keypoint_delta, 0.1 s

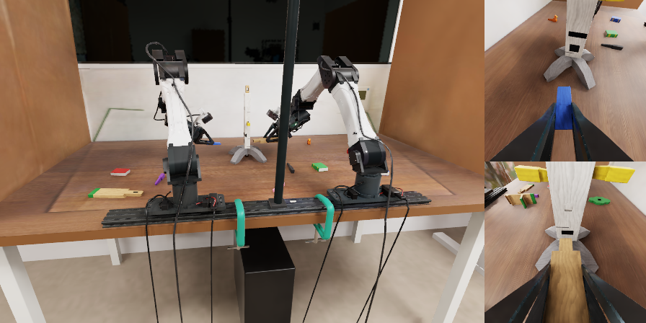R 107 295 1051, -85 50 -13, -16 -1 99, 43. L -131 300 1017, 79 56 25, 33 -4 -94, 21. Camera 378, 0 36 93, 100 0 0

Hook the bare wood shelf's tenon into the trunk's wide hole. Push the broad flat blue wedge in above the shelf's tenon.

R500500500498500512502500489 L525495509504490499518485480
